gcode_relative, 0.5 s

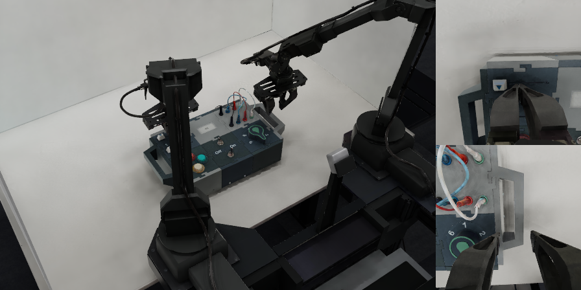R 249 -148 139, 15 -1 -99, -6 -100 0, 39. L 358 135 100, 19 0 -98, -3 -100 -1, 0. Camera -583 597 1072, 60 -39 -70, -55 -83 0

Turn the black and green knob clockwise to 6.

T1 G91 G1 X-14.9 Y44.5 Z3.6 A0.0 B3.9 C0.3 S62.5
T2 G91 G1 X-0.3 Y-0.6 Z-3.4
